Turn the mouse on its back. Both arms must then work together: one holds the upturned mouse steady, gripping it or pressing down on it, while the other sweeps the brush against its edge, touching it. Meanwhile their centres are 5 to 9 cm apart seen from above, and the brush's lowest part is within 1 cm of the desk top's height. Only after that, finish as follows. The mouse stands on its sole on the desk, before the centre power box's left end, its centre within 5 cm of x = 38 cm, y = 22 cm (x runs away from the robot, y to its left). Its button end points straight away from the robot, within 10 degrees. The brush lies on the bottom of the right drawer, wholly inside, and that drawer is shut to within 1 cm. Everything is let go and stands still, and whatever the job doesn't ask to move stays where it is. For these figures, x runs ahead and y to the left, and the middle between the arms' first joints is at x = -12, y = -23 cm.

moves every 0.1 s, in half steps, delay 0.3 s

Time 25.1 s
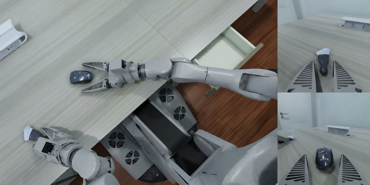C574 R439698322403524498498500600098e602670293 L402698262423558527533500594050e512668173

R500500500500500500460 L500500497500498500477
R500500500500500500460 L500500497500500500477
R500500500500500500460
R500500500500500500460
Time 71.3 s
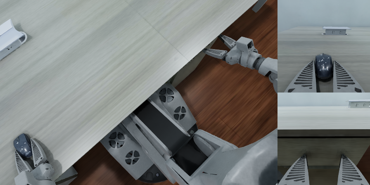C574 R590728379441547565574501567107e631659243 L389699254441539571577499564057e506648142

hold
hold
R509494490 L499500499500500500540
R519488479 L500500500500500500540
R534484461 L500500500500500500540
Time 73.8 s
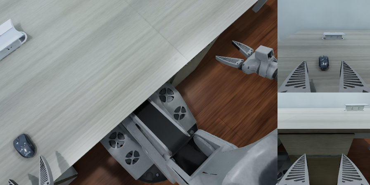C574 R603720365441547565574500567107e636649231 L404679236441539571577500564108e526633130

hold
hold
hold
hold
hold
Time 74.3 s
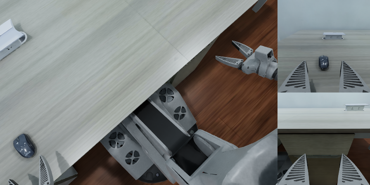C574 R602720365441547565574500567107e636649231 L404679236441539571577500564108e526633130

hold
hold
hold
hold
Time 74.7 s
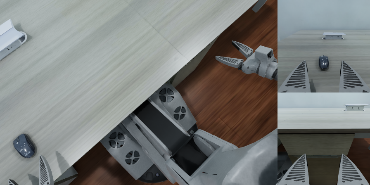C574 R602720365441547565574500567107e636649231 L404679236441539571577500564108e526633130

hold
hold
hold
hold
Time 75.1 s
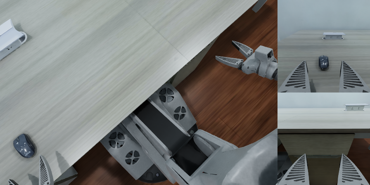C574 R602720365441547565574500567107e636649231 L404679236441539571577500564108e526633130

done
